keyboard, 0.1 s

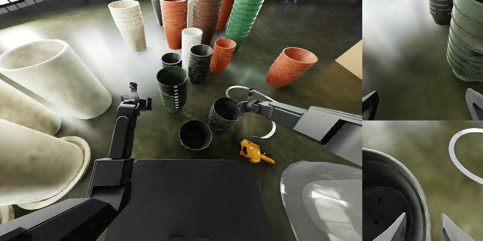R 409 562 448, -14 73 67, 98 -1 22, 41. L -235 438 396, -6 52 85, 99 14 -1, 99. Base. Camera 768, -1 86 50, 100 1 0

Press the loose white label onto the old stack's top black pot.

R> d8 r20 s4 k1 e2 z2 L> x1
